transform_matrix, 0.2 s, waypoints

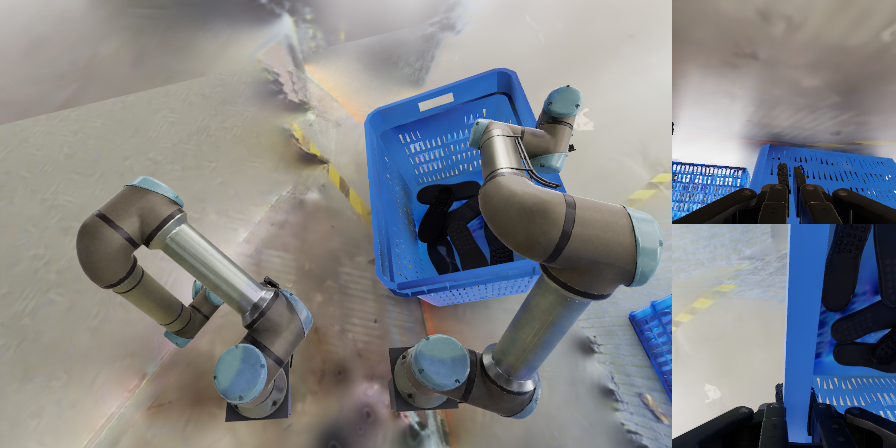R 607 -658 601, 33 -36 -87, 2 93 -37, 16. L 338 175 174, 9 -87 -48, 99 13 -7, 7. Camera -154 12 1458, 52 -2 -85, -5 -100 -1
right matrix: -0.942 0.018 0.334 0.607 -0.109 0.928 -0.356 -0.658 -0.316 -0.372 -0.873 0.601; gripper: 0.016
left matrix: -0.123 0.989 0.086 0.338 0.468 0.134 -0.873 0.175 -0.875 -0.067 -0.480 0.174; gripper: 0.007

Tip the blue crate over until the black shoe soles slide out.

right matrix: -0.941 0.019 0.337 0.607 -0.126 0.907 -0.403 -0.624 -0.313 -0.422 -0.851 0.617; gripper: 0.030
left matrix: -0.101 0.991 0.088 0.334 0.462 0.125 -0.878 0.175 -0.881 -0.048 -0.470 0.167
